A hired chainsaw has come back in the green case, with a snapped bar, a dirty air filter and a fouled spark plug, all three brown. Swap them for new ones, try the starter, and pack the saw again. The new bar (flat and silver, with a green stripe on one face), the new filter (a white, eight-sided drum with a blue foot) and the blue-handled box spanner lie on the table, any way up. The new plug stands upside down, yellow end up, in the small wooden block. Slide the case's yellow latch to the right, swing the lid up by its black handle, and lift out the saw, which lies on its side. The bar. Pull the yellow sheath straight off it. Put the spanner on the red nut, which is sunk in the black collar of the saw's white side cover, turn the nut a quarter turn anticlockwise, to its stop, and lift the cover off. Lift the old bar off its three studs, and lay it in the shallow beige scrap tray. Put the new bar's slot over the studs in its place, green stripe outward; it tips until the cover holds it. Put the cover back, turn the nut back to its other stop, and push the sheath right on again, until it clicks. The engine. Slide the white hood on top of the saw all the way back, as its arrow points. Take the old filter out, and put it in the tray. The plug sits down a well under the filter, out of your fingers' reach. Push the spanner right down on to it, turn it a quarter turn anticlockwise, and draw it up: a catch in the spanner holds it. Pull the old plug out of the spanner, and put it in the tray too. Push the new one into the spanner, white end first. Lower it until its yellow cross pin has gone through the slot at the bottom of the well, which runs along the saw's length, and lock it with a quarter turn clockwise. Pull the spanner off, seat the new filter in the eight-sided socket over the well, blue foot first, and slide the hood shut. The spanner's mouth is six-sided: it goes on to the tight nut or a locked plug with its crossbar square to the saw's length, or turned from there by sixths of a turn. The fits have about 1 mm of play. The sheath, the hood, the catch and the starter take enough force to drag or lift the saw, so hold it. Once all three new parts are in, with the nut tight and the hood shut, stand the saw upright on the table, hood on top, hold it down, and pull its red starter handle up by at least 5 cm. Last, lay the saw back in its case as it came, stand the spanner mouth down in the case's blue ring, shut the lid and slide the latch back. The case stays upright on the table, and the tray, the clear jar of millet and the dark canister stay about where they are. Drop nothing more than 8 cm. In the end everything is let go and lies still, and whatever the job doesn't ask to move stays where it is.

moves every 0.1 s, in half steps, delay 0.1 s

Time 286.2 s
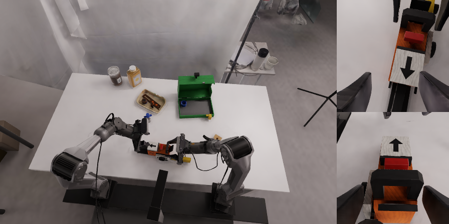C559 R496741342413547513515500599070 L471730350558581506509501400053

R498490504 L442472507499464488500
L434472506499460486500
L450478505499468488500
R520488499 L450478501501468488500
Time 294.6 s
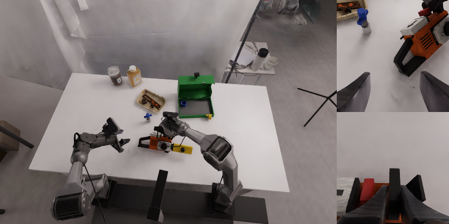C559 R501742364503598517599501483012 L444721351555571543562500421054

R502532534
R499528526
R497526522
R497520516
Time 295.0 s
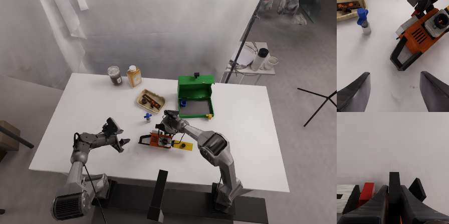C559 R502748370503598517598500482012 L444721351555571543562500421054

R497518514
R497516512
R497518514
R495516512
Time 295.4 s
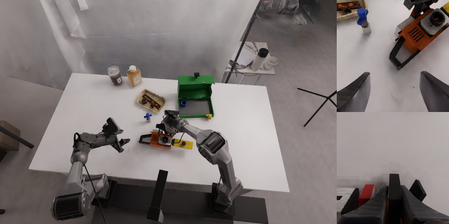C559 R502752372503599517598500482012 L444721351555571543562500421054

R495514510
R495512510
R495514510
R495510510
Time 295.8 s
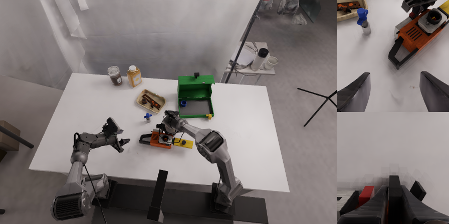C559 R503755373503599517598500482012 L444721351555571543562500421054

R494506508
R494500506
R494500506
R494500506
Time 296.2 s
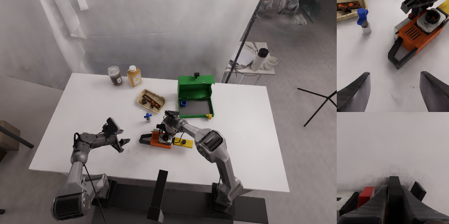C559 R503756373503599517598500482012 L444721351555571543562500421054

R494500506
R494500504
R494500504
R496500502
hold
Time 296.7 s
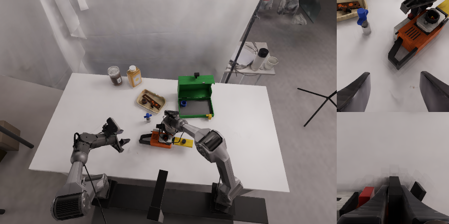C559 R502756373503599517599500484012 L444721351555571543562500421054

hold
hold
R498500500500500502521
R498500500500500502521
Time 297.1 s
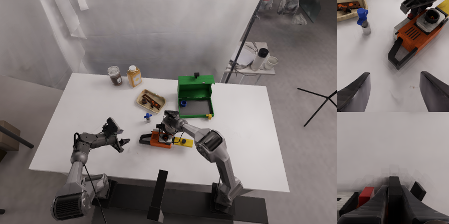C559 R502756374502598518599501484021 L444721351555571543562500421054

R500498498500500500512
R502502494498502500506
R502504494498504500505
R502504494498504500505
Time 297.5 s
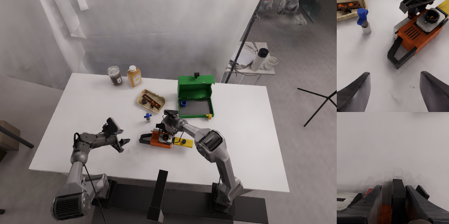C559 R502755375502598519599501485027 L444721351555571543562500421054

R502478494498504500505
R504454494498502500505
R503418488506498498505
R499388484516492497500
R495382482528484496500
R497392482536480496500
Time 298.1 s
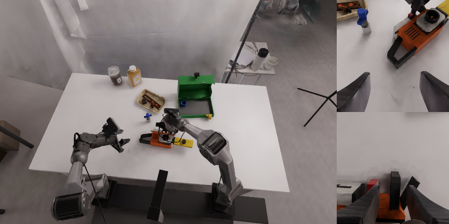C559 R502745373503598522599500486032 L444721351555571543562500421055

R499418476538476496500
R497438474536472498500
R493454474532472500524
R489464475528474500524
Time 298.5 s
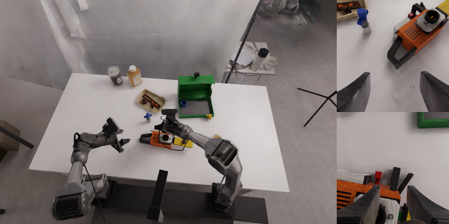C559 R501733368500591541600499501044 L444721351555571543562500421055

R486472473524474503511
R486480471522472503500
R486488469518470505500
R486492469516472505500
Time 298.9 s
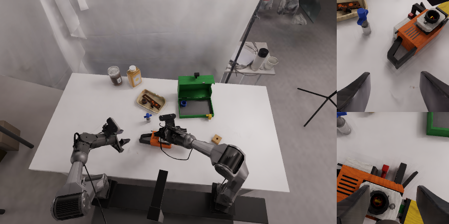C559 R499733362493587550599499516055 L444721351555571543562500421055

R486494471512476505500
R487492477510480503500
R489492481510484503500
R493488488508488504500
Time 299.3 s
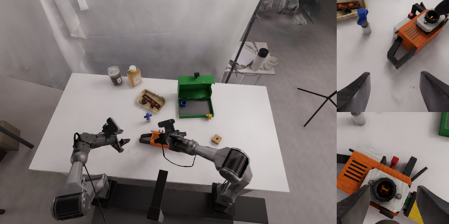C559 R498734358486585552597500526055 L444721351555571543562500421055

R493488488508488504500
R493488488506488502500
R493490486506488502500
R493490486506488502500
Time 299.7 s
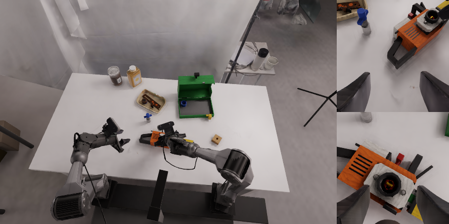C559 R497735356483584552595500531055 L444721351555571543562500421055

R495488490506490502500
R498486494506494502500
R498484498506496502500
R498484500504496502500
